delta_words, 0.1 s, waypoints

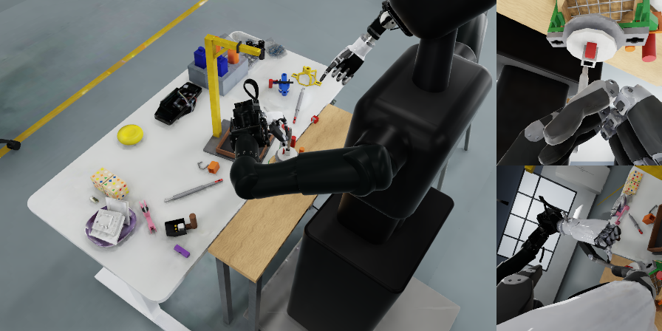R 254 861 1062, -79 4 -61, -21 92 34, 75, tips -14 98 193, -13 194 199, -26 128 150, -48 134 143, -69 139 137. L 131 977 889, 78 60 -19, 11 17 98, 11, tips 57 139 190, 60 174 199, 60 135 146, 80 139 136, 101 145 128. Camera 1143, 0 78 62, 100 0 0

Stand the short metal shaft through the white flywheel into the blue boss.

R near 1 tipaway 0 open 3t500501500 L left 1 up 1 away 1 tipaway 1 cw 4 close 11t500500500i500500500
